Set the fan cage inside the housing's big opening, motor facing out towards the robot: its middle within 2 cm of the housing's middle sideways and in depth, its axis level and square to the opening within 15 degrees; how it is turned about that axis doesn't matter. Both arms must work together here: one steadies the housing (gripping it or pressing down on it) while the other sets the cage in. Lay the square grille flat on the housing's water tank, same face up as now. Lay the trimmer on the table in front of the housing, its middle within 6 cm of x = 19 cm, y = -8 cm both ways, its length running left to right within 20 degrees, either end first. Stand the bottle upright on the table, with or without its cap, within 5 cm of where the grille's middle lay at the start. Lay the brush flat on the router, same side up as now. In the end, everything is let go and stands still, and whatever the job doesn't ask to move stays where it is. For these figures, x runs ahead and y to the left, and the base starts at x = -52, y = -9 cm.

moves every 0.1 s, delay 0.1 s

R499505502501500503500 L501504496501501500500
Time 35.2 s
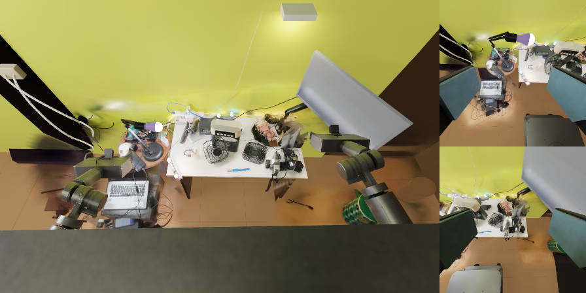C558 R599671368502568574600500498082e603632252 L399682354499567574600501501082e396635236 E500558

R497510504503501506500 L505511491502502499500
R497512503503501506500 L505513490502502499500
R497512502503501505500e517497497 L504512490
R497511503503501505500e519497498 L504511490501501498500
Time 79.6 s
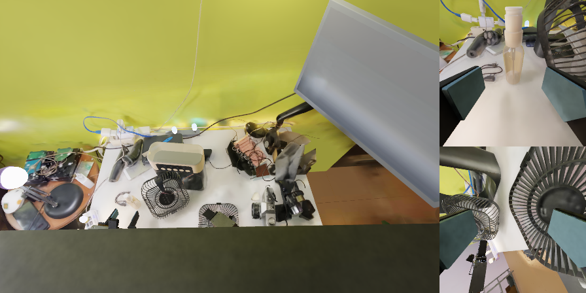C558 R493699297441558556543581461082e594631263 L416695303510542590599500489070e388623194 E500558

R500490497
R501487499
R500486500e505498507
R500487500
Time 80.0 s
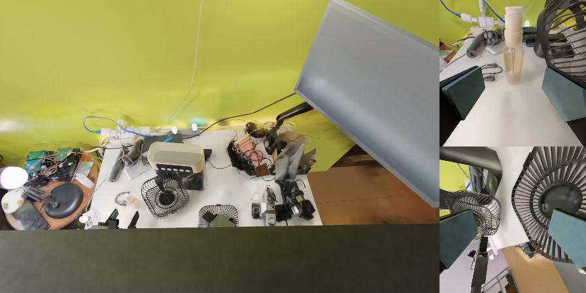C558 R493695295441559555543580460082e596631263 L416695303510542590599500489070e388623194 E500558

R500486500
R500493500
hold
hold
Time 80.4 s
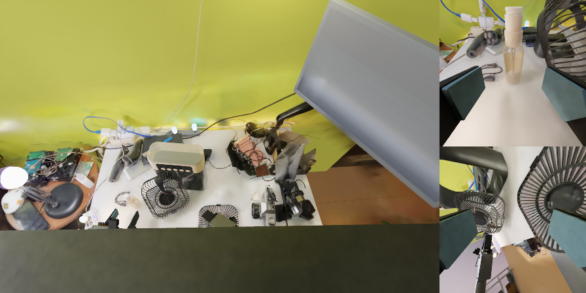C558 R493691294441559554544580460082e597631264 L416695303510542590599500489070e388623194 E500558

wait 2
R501496499500499501500e504500500
R504486497499499502500e511501496
R508473496499500502500e519503490
R513462498500500503500e525503486
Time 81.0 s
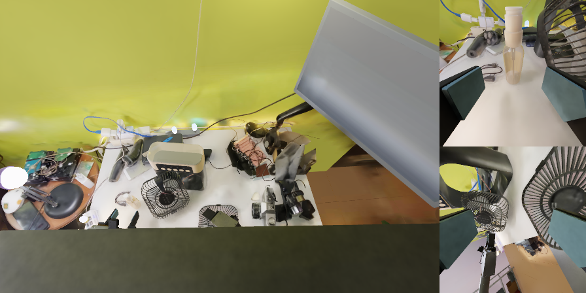C558 R494686294439558554543581460082e601631264 L416695303510542590599500489070e388623194 E500558

R518451502502500505500e530501484
R526445509503501505500e532500483
R530446512504502504500e531499482
R530449514505502503500e526498483
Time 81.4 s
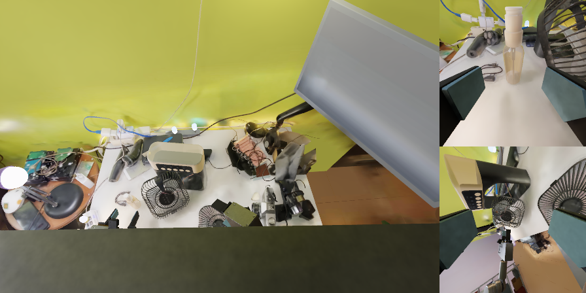C558 R503664297436552556537585463082e613631257 L416695303510542590599500489070e388623194 E500558

R527460512505502502500e521497487
R518475507503502501500e513498493
R506492502e505499497
hold
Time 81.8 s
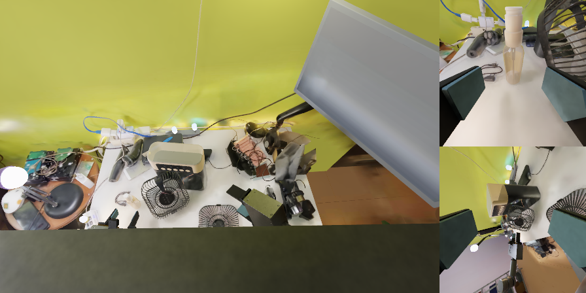C558 R512649301436547561534588467082e620630253 L416695303510542590599500489070e388623194 E500558

hold
hold
hold
L500503506500500500482
L501505511500500500482
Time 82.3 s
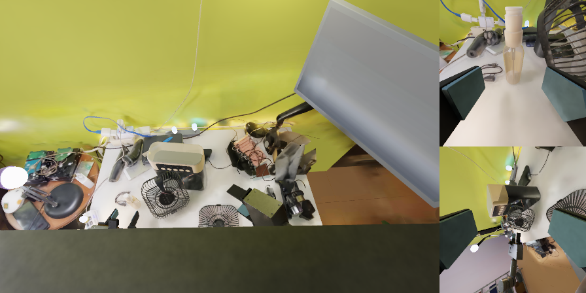C558 R513649301436547561534588467082e620630252 L416695303510542590599500489065e388623195 E500558

L502505513501500500492
L502505513
L502504513
L501503513
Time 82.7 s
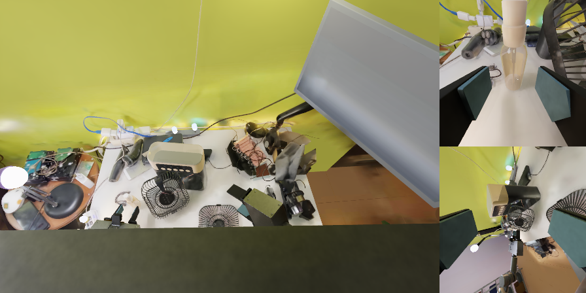C558 R513649301436547561534588467082e620630252 L417697308510542590599500489054e389626199 E500558

L501502513
L501502512
L501502511
L501501508
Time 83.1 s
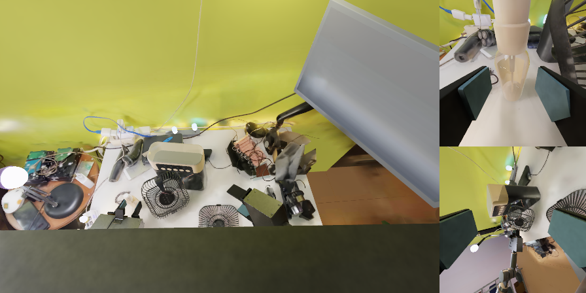C558 R513649301436547561534588467082e620630252 L418699314511542590599500489053e391628203 E500558

L501500504500500501469
L500500501500500501469
L500500500500500500484
L500501500500500500490
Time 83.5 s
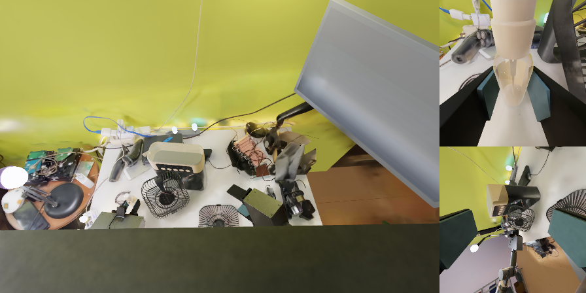C558 R513649301437547561534588467082e620630252 L418699315510542590599501488033e392629204 E500558

L500501500500500500490
L500500500500500500490
L500494499
L500489497
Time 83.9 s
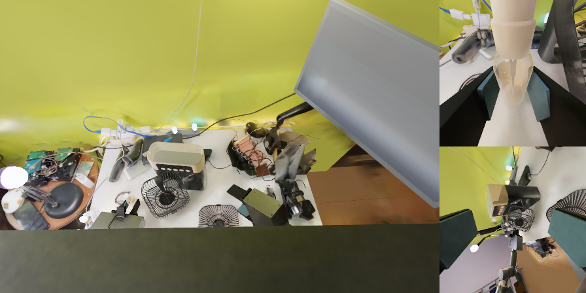C558 R513649301437547561534588467082e620630252 L418698315510542590599501488032e392628203 E500558

L499487497
L498487497
L499487497
L499487497
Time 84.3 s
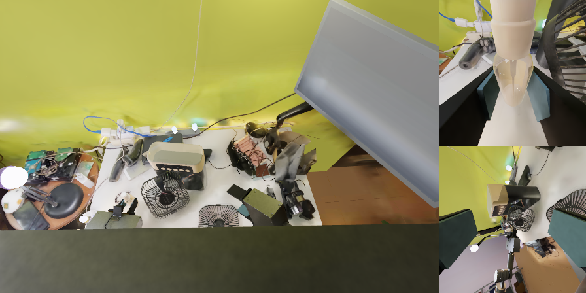C558 R513649301437547561534588467082e620630252 L418693314510542590599501488032e394627199 E500558

L499493498
hold
hold
hold
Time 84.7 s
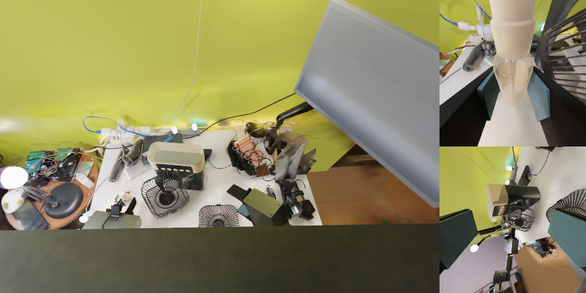C558 R513649301437547561534588467082e620630252 L418690313510542590599501489032e394625196 E500558

L507502488498500499490e502497493
L524501461496500498490e510487475
L539496437494498497490e520476457
L542488428494496495490e525466450
L533481438495495495490e523464456
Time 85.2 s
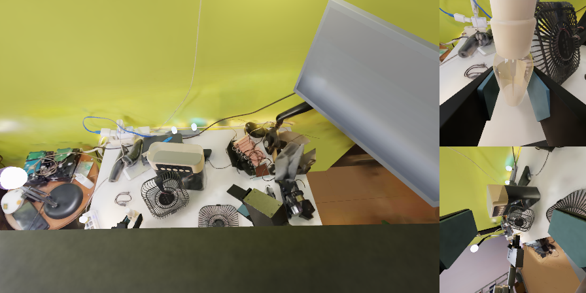C558 R513649301437547561534588467082e620630252 L429688295509547588600497491032e398619186 E500558

L519485462496496497490e516475472
L507494485e507489489
L501499497
hold
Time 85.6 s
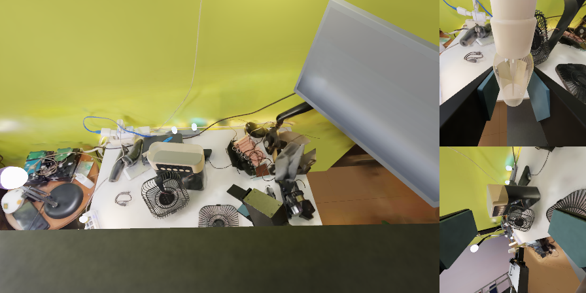C558 R513649301437547561534588467082e620630252 L437684281508550586600492495032e404610175 E500558

hold
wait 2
L504502502e501503503
L518507509500502497490e503512510
L537512517501505495490e505522521
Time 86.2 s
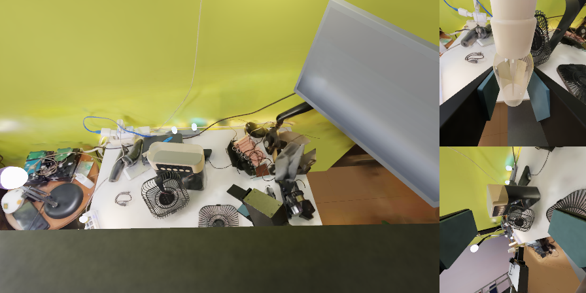C558 R513649301437547561534588467082e620630252 L438684282508550586600492495032e405611177 E500558

L552514526501508494490e508531532
L565513533501511493490e510535542
L573510538503513494490e511537553
L579507540503515495490e513536563
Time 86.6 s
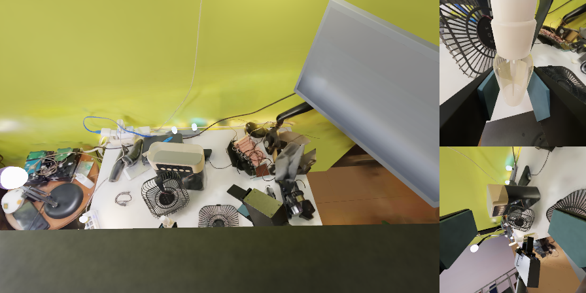C558 R513649301436547561534588467082e620630252 L463691294525548584597483481032e408624192 E500558

L580503541504517497490e514531570
L575500541505518499490e514524574
L567498539506519502490e514516575
L556496537506517505490e513508572
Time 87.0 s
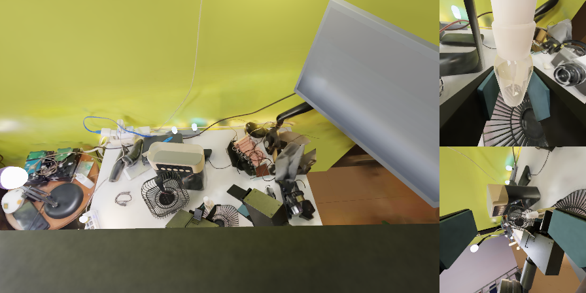C558 R513649301437547561534588467082e620630252 L496693310547542577588482456032e414636221 E500558

L544496535506515507490e513501567
L533496532507513507490e511496559
L522497528506510507490e509493549
L514498523505507506490e507493536
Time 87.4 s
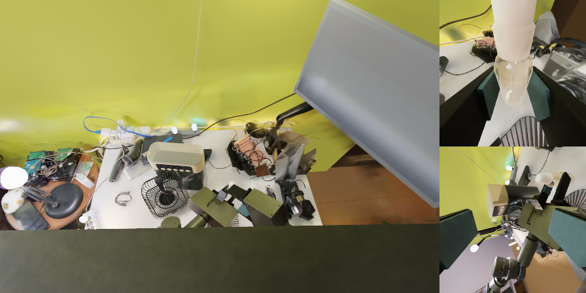C558 R513649301437547561534588467082e620630252 L514692324559542569577495437032e419636247 E500558

L508498514503504503490e504495520
L502500505e501498507
L500499501
hold
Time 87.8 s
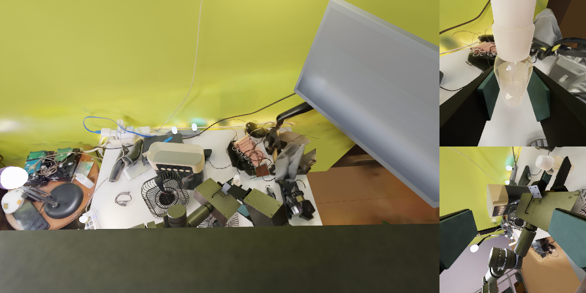C558 R513649301437547561534588467082e620630252 L517691329561542567574500433032e420635256 E500558

hold
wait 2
L500507500
L500513500
L500514499
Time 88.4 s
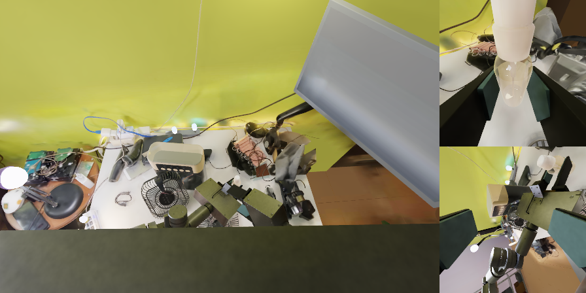C558 R513649301437547561534588467082e620630252 L517693329561542567574500432032e421635255 E500558

L500513499
L500509500
L500504500
L500503500
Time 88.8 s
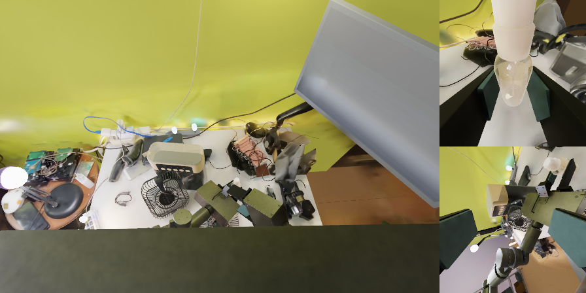C558 R513649301437547561534588467082e620630252 L517697329561542567574500432032e425634253 E500558

L500504500
L500502500500500500538
L501500500500500500538
L500500500500500500524
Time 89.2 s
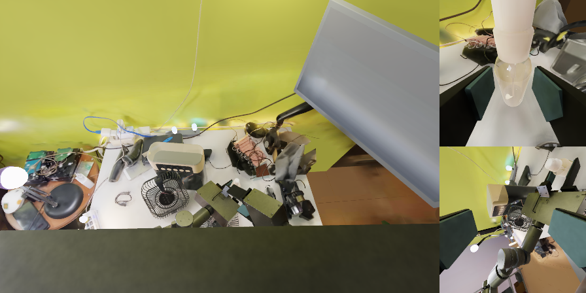C558 R513649301437547561534588467082e620630252 L517698329561542567574500432055e426634253 E500558

L500500500500500500505
hold
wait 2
L496500495
L493499491
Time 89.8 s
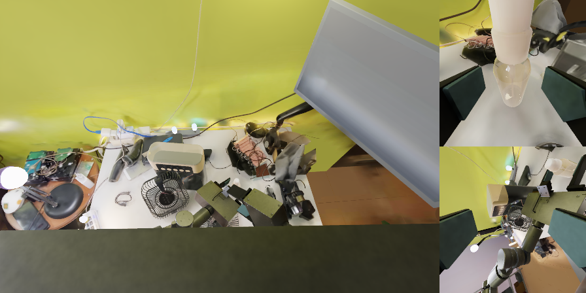C558 R513649301437547561534588467082e620630252 L517698329561542567574500432070e426634253 E500558

L492500490
L493499491
L493500492
L494500493
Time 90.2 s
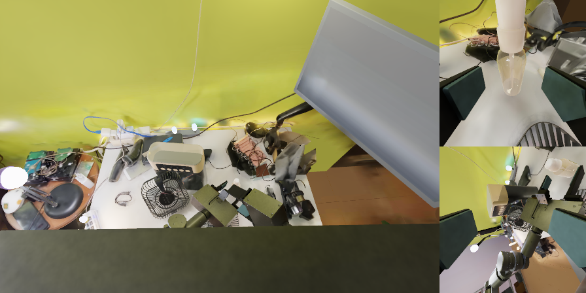C558 R513649301437547561534588467082e620630252 L514697325561542567574500433070e421636249 E500558

L495500493
L496499494
L496500495
L496500495e498502490
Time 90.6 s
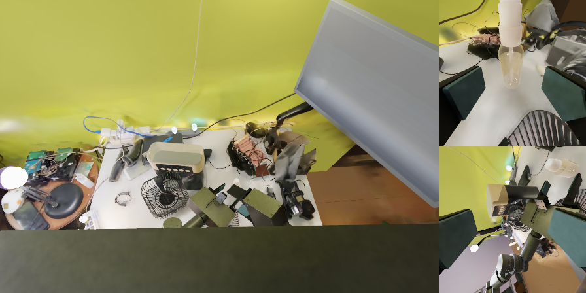C558 R513649301437547561534588467082e620630252 L512697322561542567574500433070e418637247 E500558

L497500497e499501491
L497495497500500500513
L497489496500500500513
L496488496
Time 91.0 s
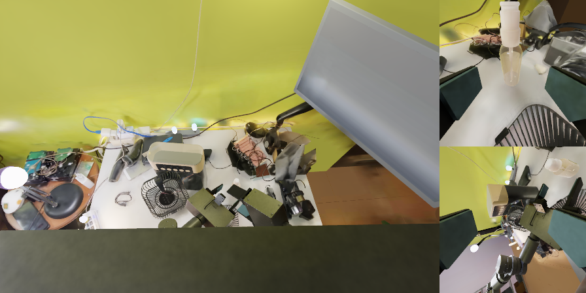C558 R513649301437547561534588467082e620630252 L510695321561542567574500433080e416637245 E500558

L497491497
L499496499e500501494
Le503501493
hold
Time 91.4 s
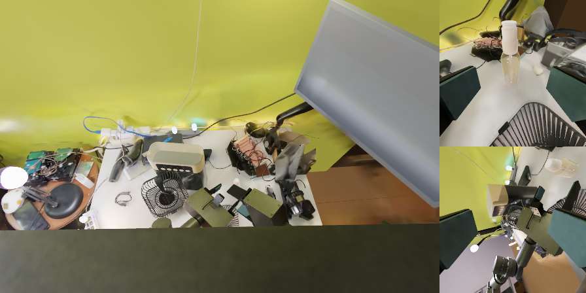C558 R513649301437547561534588467082e620630252 L509692319561542567573501432082e413637245 E500558

hold
hold
L496502495498499498500e496501495
L483506482492498493500e484502480
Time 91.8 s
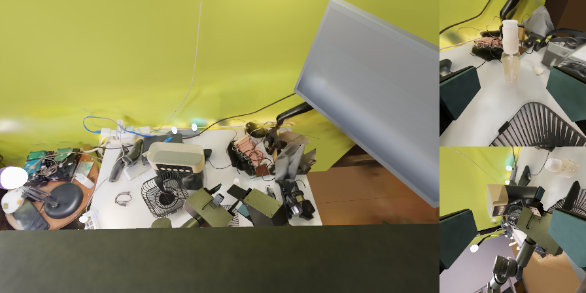C558 R513649301437547561534588467082e620630252 L509692319561542567574499433082e411637243 E500558

L466509468486496486500e469501462
L449505460483493482500e457497449
L439496454484493480500e450489442
L436481456487493480500e448480442
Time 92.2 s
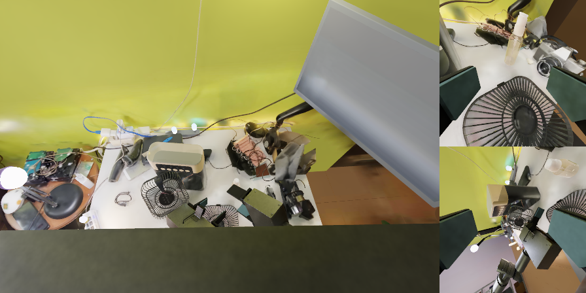C558 R513649301437547561534588467082e620630252 L494693305567539563574468441082e399636227 E500558

L439470460489495481500e448474449
L449463466493498484500e455471459
L461466474496499488500e466474469
L478478484498500493500e481483482
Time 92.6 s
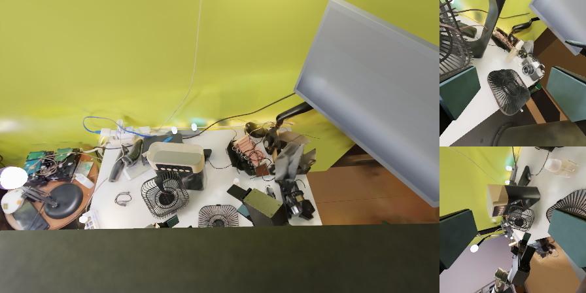C558 R513649301436547561534588467082e620630252 L470679289573528562564441451082e380627207 E500558

L492493494e493494494
hold
hold
hold
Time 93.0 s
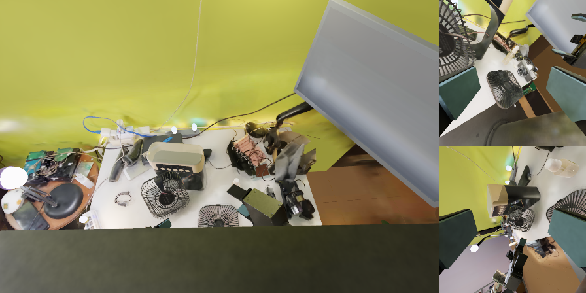C558 R513649301436547561534588467082e620630252 L467675286574525562561437452082e375623203 E500558

hold
L493503501500502500500e492499506
L475509505498505501500e475495519
L451513514497508501500e458488533
L433510524497509502500e449480543
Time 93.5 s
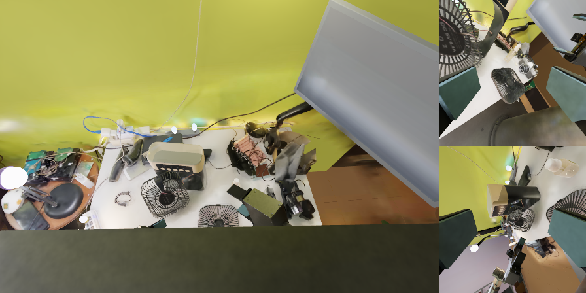C558 R513649301436547561534588467082e620630252 L459677287578527557559436450082e368620208 E500558

L426502533497507504500e451473544
L434493533498505503500e460472538
L456492525499503502500e476481524
L483497511e491492509
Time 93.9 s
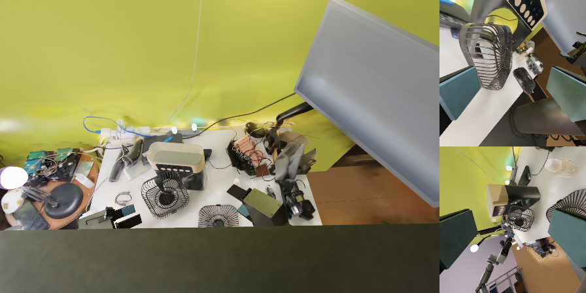C558 R513649301437547561534588467082e620630252 L431677299582531548556436447082e350611224 E500558

L497500502
hold
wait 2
L500502502e501502501
L500507506501503500500e504506509
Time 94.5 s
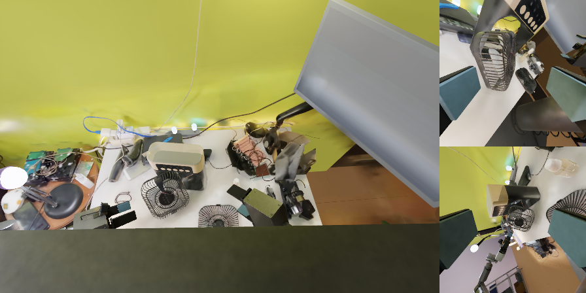C558 R513649301436547561534588467082e620630252 L428677301582532547556436447082e348610227 E500558

L500511511501506499500e507510521
L501513516501508498500e509512530
L500513519501509498500e511511538
L500510521501510499500e511509542
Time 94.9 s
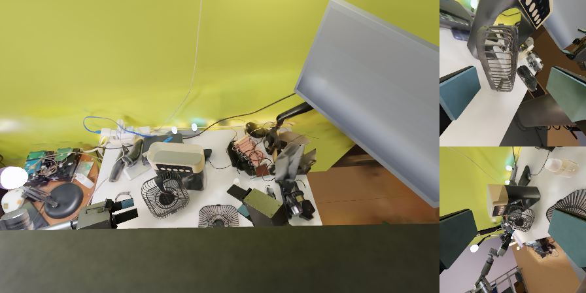C558 R513649301436547561534588467082e620630252 L428682305587530539549435441082e351614236 E500558

L500506520500510499500e512505541
L500501518500509499500e511502538
L498499515500507499500e509500531
L498499510500504499500e506499520
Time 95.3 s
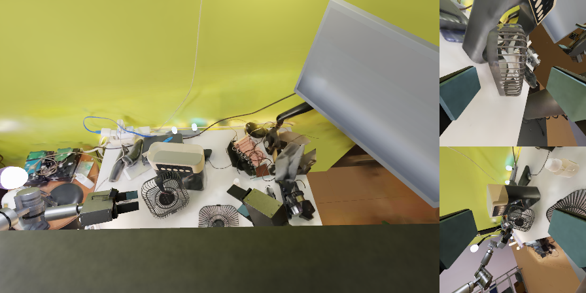C558 R513649301436547561534588467082e620630252 L428684312592529526538435435082e355616252 E500558

L499499505e502500508
hold
hold
hold
